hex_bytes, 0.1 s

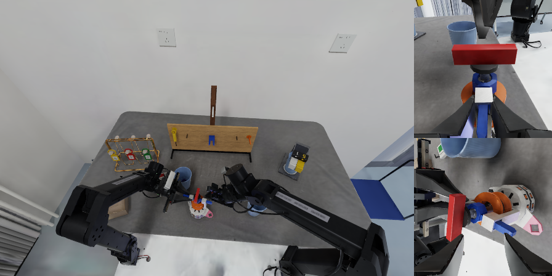R 21 670 286, -65 74 18, 75 66 0, 39. L -66 714 310, 94 29 -19, -20 1 -98, 16. Camera 845, 1 75 67, 100 -1 0

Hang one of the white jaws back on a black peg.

7D983E7F988D8725CB937800800800800800800FFF
